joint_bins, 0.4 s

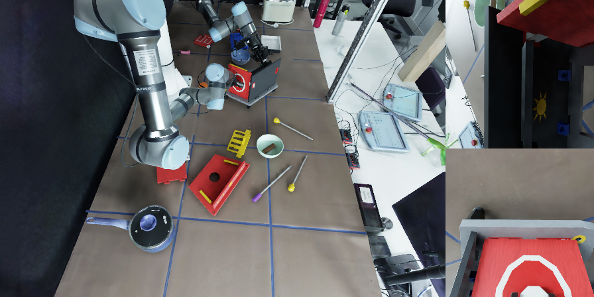R joints 26 -72 102 -34 95 199, 417 -83 152, 35 62 -70, -88 48 0, 33. L joints -33 -129 -93 -129 -90 58, 559 10 216, 53 -46 -72, -52 49 -70, 8. Camera 404 -1125 1024, -3 57 -82, 100 7 1

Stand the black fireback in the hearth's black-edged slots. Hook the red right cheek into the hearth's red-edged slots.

129 128 127 129 129 128 95 128 128 128 128 128 128 1
